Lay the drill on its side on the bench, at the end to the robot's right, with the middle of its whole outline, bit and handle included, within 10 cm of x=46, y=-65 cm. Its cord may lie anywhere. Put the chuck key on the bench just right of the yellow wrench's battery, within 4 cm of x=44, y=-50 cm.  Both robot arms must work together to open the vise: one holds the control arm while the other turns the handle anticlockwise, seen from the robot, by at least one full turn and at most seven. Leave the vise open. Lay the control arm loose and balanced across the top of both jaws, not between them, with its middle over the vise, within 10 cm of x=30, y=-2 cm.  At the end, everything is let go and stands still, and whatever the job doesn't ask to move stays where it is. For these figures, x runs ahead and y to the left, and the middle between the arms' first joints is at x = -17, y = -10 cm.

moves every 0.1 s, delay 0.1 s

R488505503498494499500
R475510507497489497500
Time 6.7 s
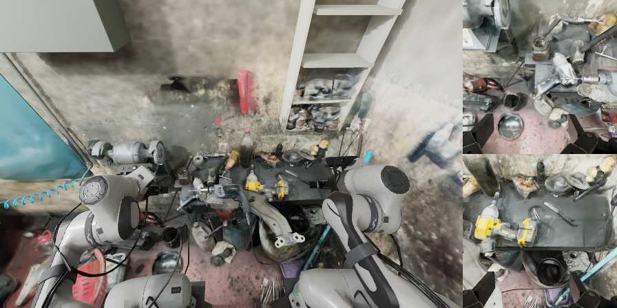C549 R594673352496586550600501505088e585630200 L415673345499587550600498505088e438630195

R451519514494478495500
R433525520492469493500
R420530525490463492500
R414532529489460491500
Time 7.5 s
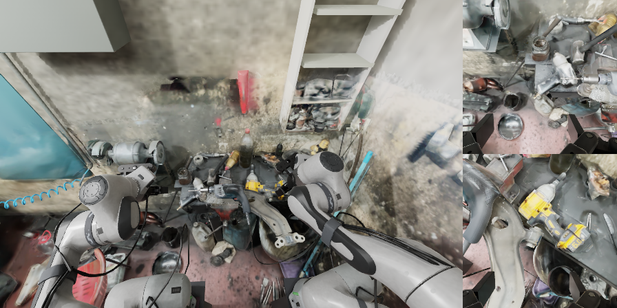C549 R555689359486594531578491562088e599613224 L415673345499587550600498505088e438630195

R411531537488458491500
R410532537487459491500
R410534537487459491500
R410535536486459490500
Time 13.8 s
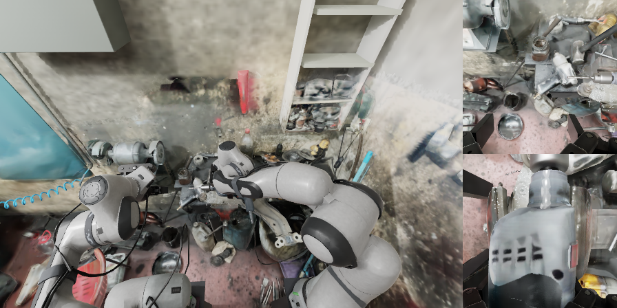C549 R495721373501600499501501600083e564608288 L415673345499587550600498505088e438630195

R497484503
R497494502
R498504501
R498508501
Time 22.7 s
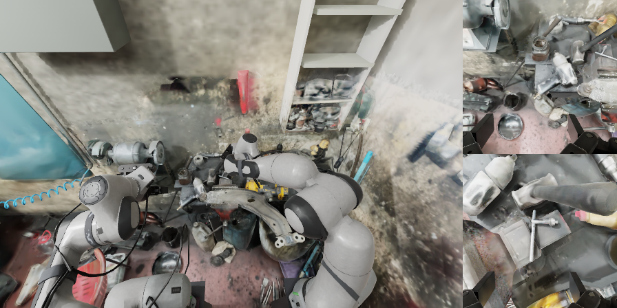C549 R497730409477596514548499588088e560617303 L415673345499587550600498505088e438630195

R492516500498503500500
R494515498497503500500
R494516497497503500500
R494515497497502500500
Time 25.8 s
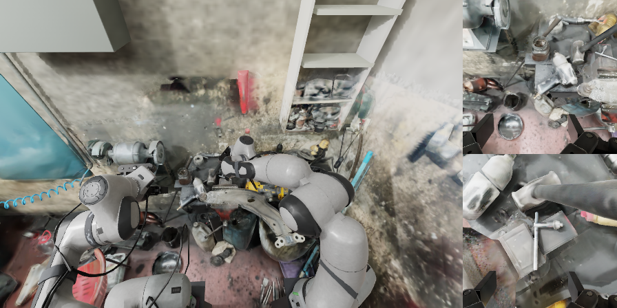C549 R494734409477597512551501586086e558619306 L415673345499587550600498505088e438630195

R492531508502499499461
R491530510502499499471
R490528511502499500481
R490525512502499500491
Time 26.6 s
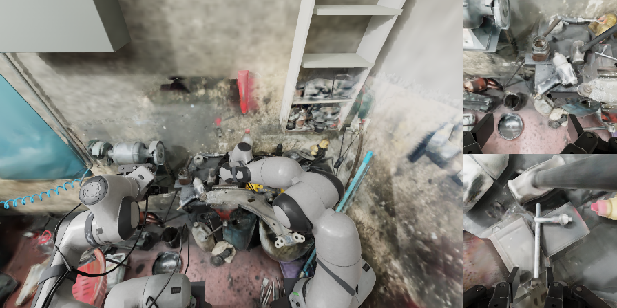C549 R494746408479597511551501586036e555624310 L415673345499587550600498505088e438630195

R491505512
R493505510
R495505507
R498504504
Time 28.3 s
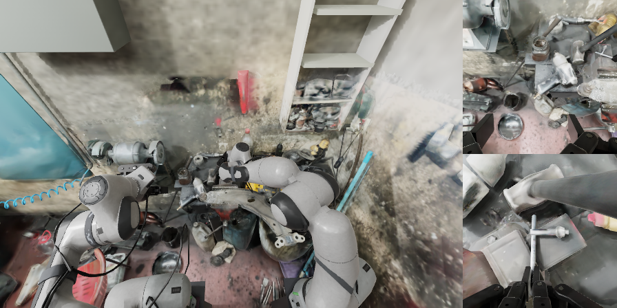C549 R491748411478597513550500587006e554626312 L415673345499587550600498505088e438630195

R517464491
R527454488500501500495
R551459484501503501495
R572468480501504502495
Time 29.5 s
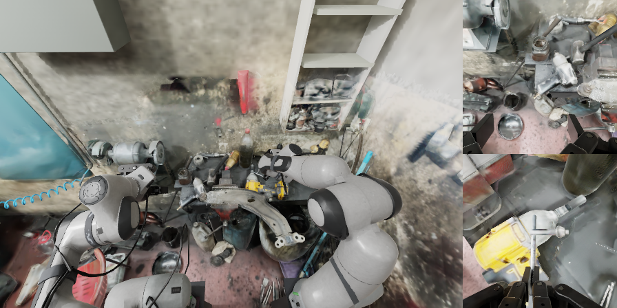C549 R550739408472594522561500579006e577611299 L415673345499587550600498505088e438630195

R585493493505506505495
R585493495505506505495
R584495495505506506495
R582497496505506507495
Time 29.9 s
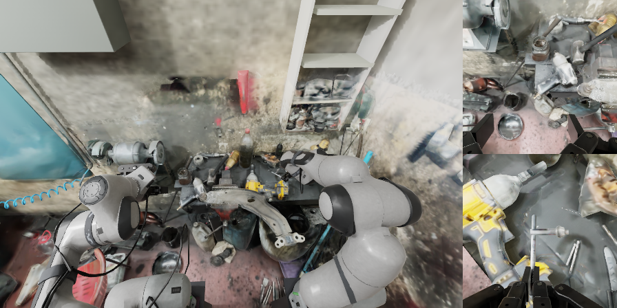C549 R579741407471592528567498574006e584610298 L415673345499587550600498505088e438630195

R568511498504504506495
R555525502503502505495
R536542507502500504495
R524554512501499503495
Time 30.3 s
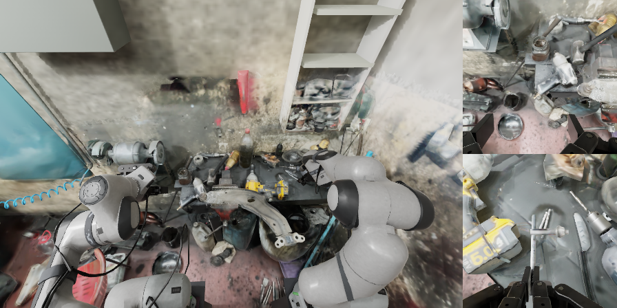C549 R601744404470589533571498570006e590611299 L415673345499587550600498505088e438630195

R513551515
R508544517
R505532519
R503522519
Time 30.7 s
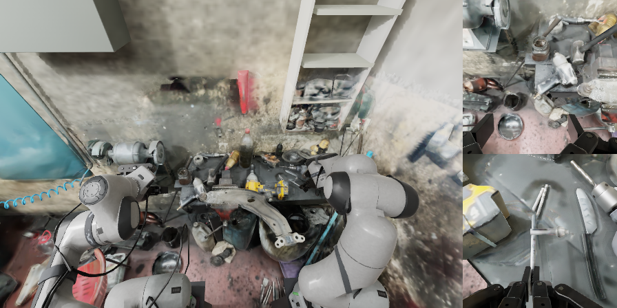C549 R608762403468589531571501571006e594618311 L415673345499587550600498505088e438630195

R502517518503501501495
R501515517503501501495
R501515516
R501516515
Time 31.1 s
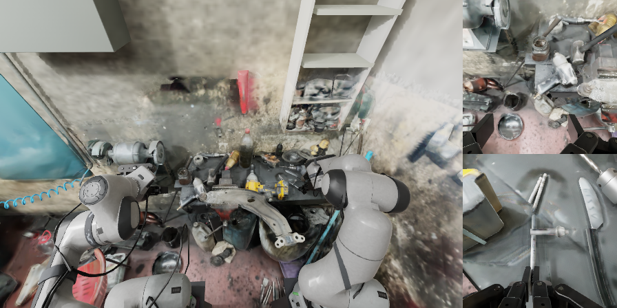C549 R608769404467589531571501571006e596623316 L415673345499587550600498505088e438630195

R502510515
R502504515
R501499515
R501496514
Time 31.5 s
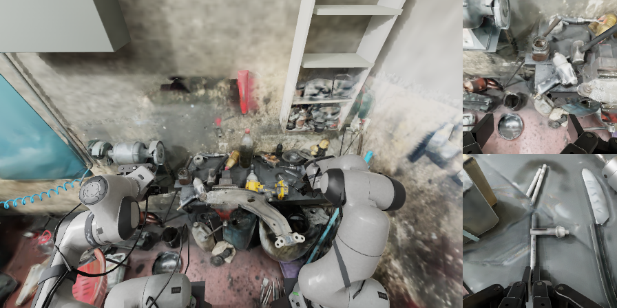C549 R608773404467589531571501571006e597626319 L415673345499587550600498505088e438630195

R500496513
R500496511
R501497507
R501499504
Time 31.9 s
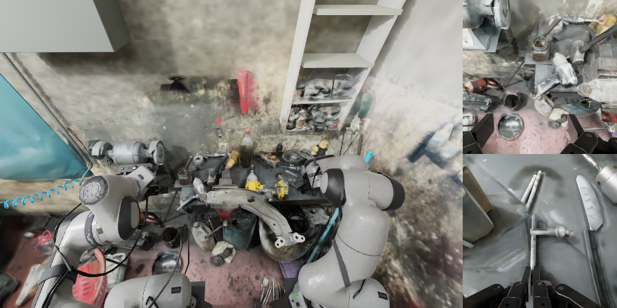C549 R608772407467588533571500571006e597626319 L415673345499587550600498505088e438630195

hold
hold
hold
hold
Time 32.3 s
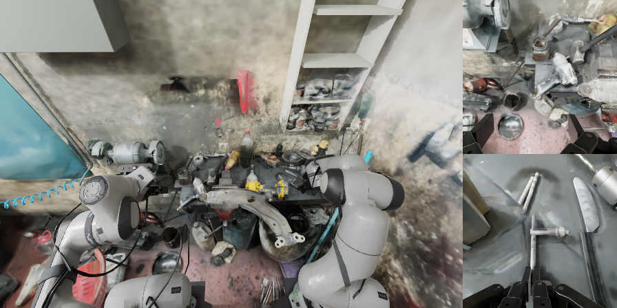C549 R609772408467588533571500570006e597626319 L415673345499587550600498505088e438630195

hold
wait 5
R499499499500500500540 L505515500494510507480
R499499499500500500540 L511529501488520513480
R500484498499500498540 L518548500481534521482
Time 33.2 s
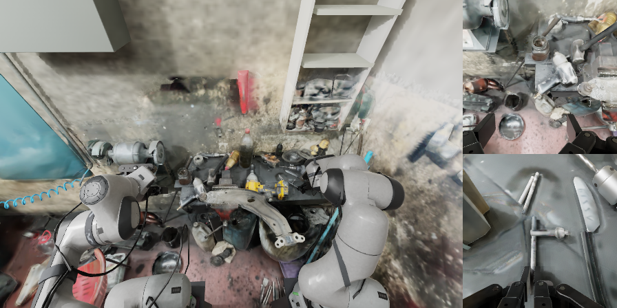C549 R608773408467588533571500570014e597626319 L415674345499587549600501501081e437629196

R501470496497500497540 L523560501475542526492
R501452493495500495540 L523565500472548529500
R499440488493500494540 L522565499471551530500
R490432479491501495540 L519560497470552529500
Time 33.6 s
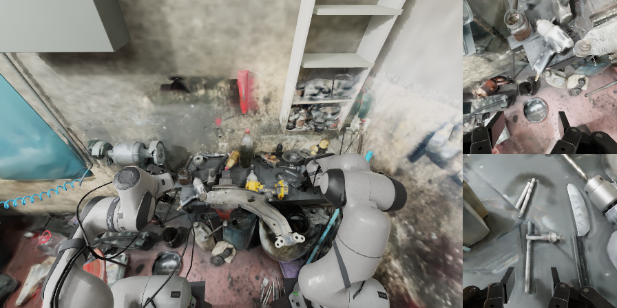C549 R610766410470590533570498571052e595623316 L421690345492595530589520460068e431621204

R482430471490501496533 L517555496470553528500
R472432460489502496523 L514549495470553528500
R464434452488503496514 L512546496470553527500
R457438445487503497505 L511543496469553527500
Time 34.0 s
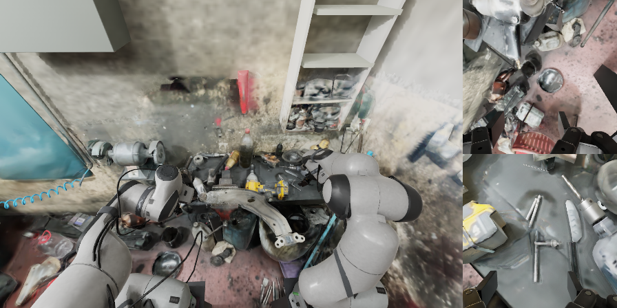C549 R607747407475593526570499572087e590613304 L427708343476596511549522416068e427610221

R452441441486503497500 L511541496469553527500
R449449437486504496500 L510538496468553527500
R449456434487504496500 L509536497467553527500
R447469431487504495500 L509533499467552527500
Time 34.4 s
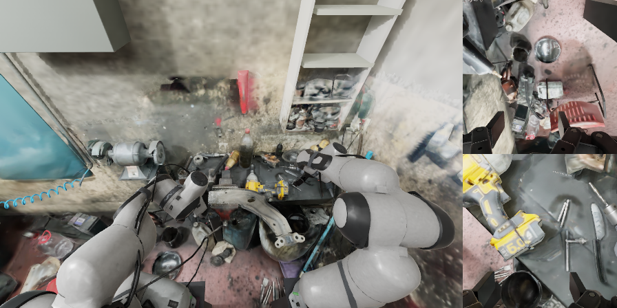C549 R593730394479597515570504571089e587605285 L431721340455589502495499400068e429604238

R445479429487504495500 L509531500467551528500
R444489429488504494500 L510530502467551528500
R445495429488504494500 L512529503466551529500
R446498430488504493500 L513528504466550530500
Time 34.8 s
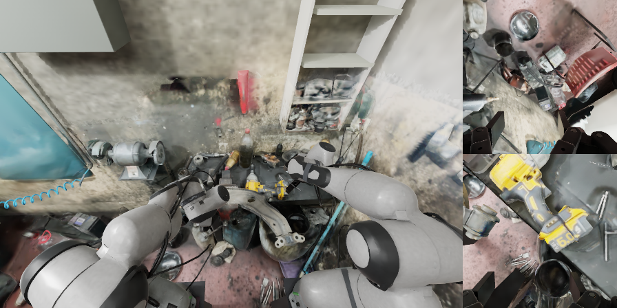C549 R576724377482598504572510569089e586602269 L434732339435576505451463421068e435602255

R448500431489504493500 L515527505466549531500
R452504436491503493500 L517526507466548532500
R455509441493503494500 L519526507467548534500
R463515450495503495500 L521526508467547535500
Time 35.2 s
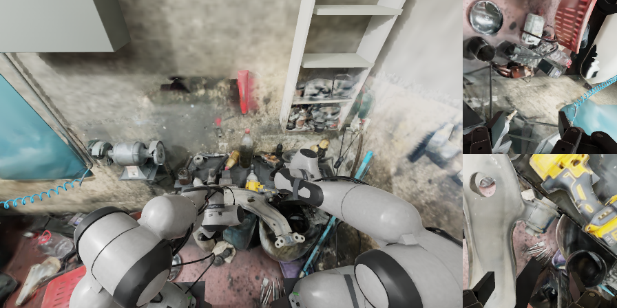C549 R559725359486599494572514567089e585602259 L438740339422560519438428470068e444604271

R467519457497503496500 L523527508468547536500
R480514471499504497500 L526528507469546537500
R489508483500504499500 L529529506470545539500
R497502491501504499500 L531530505471544540500
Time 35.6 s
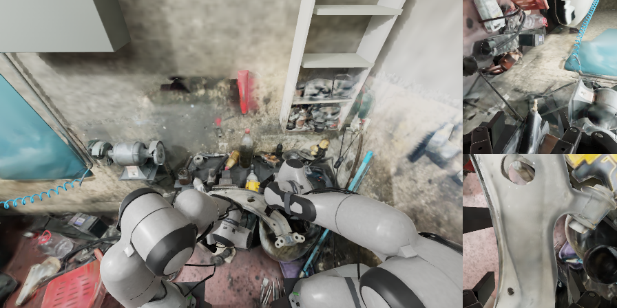C549 R550730347490599490572514567089e584602255 L444748340420543541463410523068e455610285

R500499495501504500500 L534532503473544541500
R500498496501504500500 L536534501474544543500
R500498496501504499500 L536535499476544544500
R500498496501503499500 L537537495478543545500
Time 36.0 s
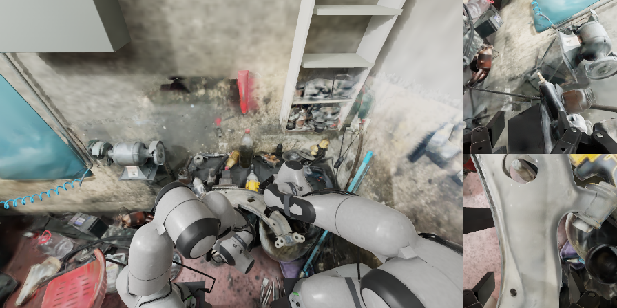C549 R549730347490599490573514567089e584602255 L452757341429531562508415552068e467620295

R500499496 L538539492480543546500
R501499498 L538541488483543547500
R501500499 L537543486485543548500
R502500501 L532541485488539544500
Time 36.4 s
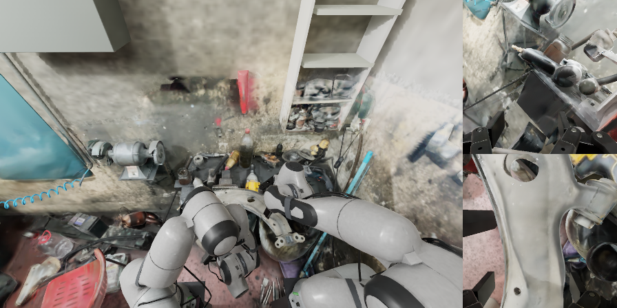C549 R549729345490599492575513565089e585602253 L463770337454523586570450551068e483636299

R502501501 L528538486490536540500
R502501501 L520524492495524527500
R502501501 L513511499498514516500
R501501501 L508502504501507508500
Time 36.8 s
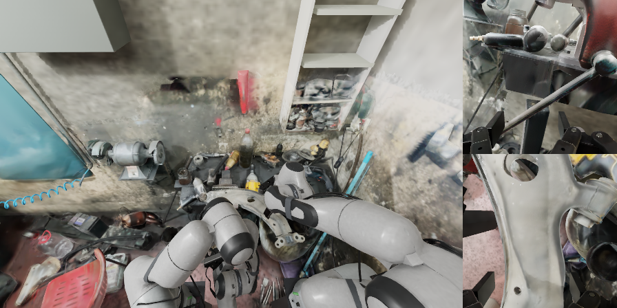C549 R549729345489599492575513564089e585602252 L470780332475523594594483529068e494649297

L507497507501503505500
L506495508502502503500
L505495506501502502500
L504496504
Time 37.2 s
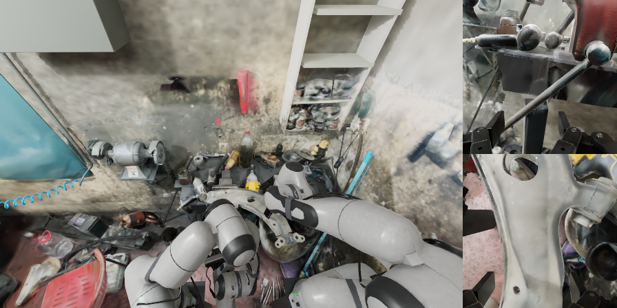C549 R549729345490599492575513565089e585602252 L471782333478521595596489525068e495651297

L502497502
L501497501
L501497500
L500497500
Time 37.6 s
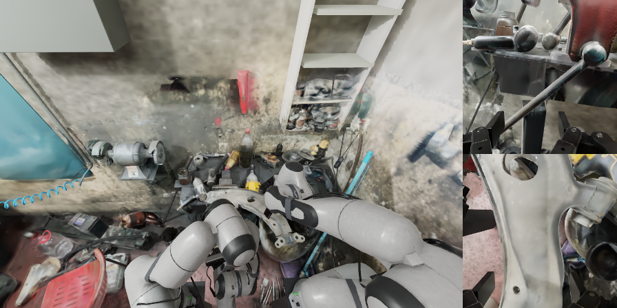C549 R549730345490599492575513565089e585602252 L472781333479521595597490524068e495651297

L500497500
L500498500
L499498500
hold
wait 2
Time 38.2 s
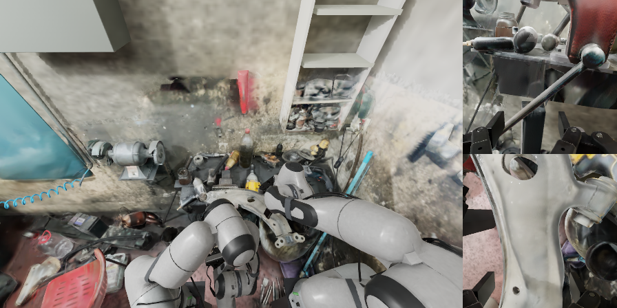C549 R549730345490599492575513565089e585602253 L472781334479521596597490524068e495650297

hold
hold
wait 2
R500510500499500501500 L499503507
R499520500 L498505515
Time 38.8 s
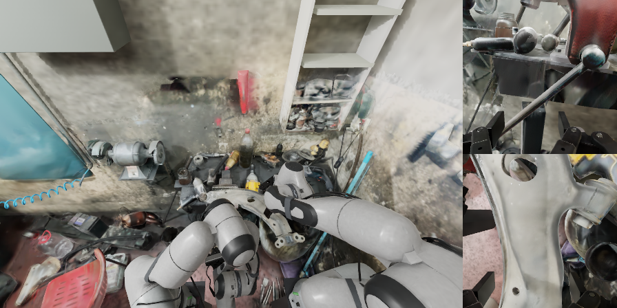C549 R549730346490599492575513565089e585602253 L472781334479521596597490523068e495650297

R497523499498499501500 L496507522
R495522496 L494509526
R494517494 L494510527e499503504
R493512494501500501500 L494511527e500504503
